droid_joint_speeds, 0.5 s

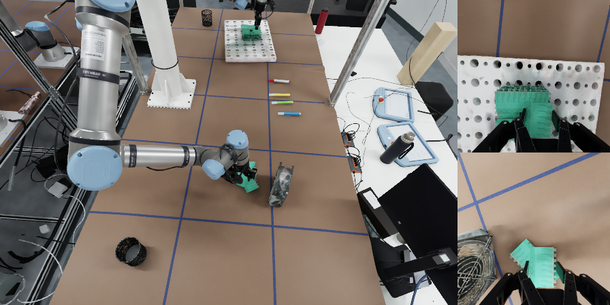R joints 54 -96 91 -48 121 157, 457 -597 39, 12 5 -99, -94 32 -10, 65. L joints -69 -95 -91 -101 -138 -35, 509 630 126, -10 -8 -99, 11 -99 7, 60. Camera 419 -1140 1004, -3 57 -82, 100 7 1

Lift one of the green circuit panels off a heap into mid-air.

[-0.02, 0.01, -0.05, 0.05, -0.01, 0.01, 0.26, 0.01, -0.03, 0.06, -0.04, 0.00, -0.01, 0.70]
